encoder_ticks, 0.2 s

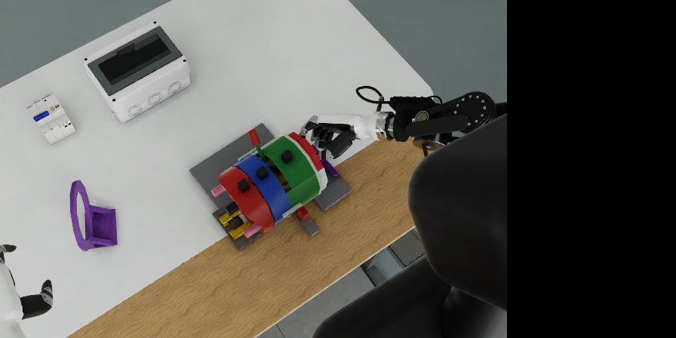R joints 50 -40 -2 79 -25 -7 8, 411 -110 134, -10 99 4, 99 10 -3, 11, tips -109 119 150, -122 158 165, -106 114 121, -122 112 104, -143 110 95. L joints -28 80 -20 -98 64 35 -6, 415 408 290, 47 -65 -60, 88 24 42, 66, tips 47 97 186, 49 195 195, 52 125 145, 71 130 131, 93 133 126. Camera 27 244 1173, 36 -22 -91, -52 -85 0
2616,1593,2022,2942,1763,1971,2144,11,-109,119,150,-122,158,165,-106,114,121,-122,112,104,-143,110,95,1732,2961,1819,935,2776,2451,1978,66,47,97,186,49,195,195,52,125,145,71,130,131,93,133,126

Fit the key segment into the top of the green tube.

2616,1593,2022,2942,1763,1971,2144,7,-109,119,150,-122,158,165,-106,114,121,-122,112,104,-143,110,95,1732,2961,1819,935,2776,2451,1978,70,47,98,186,49,194,195,52,125,145,71,130,131,93,133,126
